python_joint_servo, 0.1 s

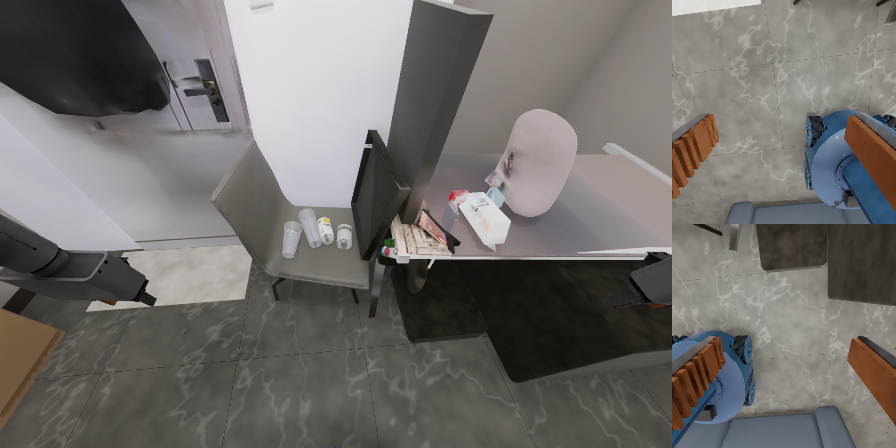R joints 57 14 -109 -84 -98 -147, 489 -487 453, 12 0 -99, 0 -100 0, 68. L joints -49 30 -107 -93 92 -46, 517 399 386, 9 -1 -100, -2 -100 1, 68. Base. Head 0 48. Camera 332 2 813, 67 0 -74, 0 -100 0
right.servo_j([0.996, 0.240, -1.903, -1.473, -1.719, -2.561])
right.gripper.move(0.068)
left.servo_j([-0.851, 0.516, -1.874, -1.620, 1.606, -0.800])
left.gripper.move(0.068)
base.move(0.000, 0.000, 0.000)
head.move(0.000, 0.837)

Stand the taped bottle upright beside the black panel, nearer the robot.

base.move(0.010, -0.002, -0.008)
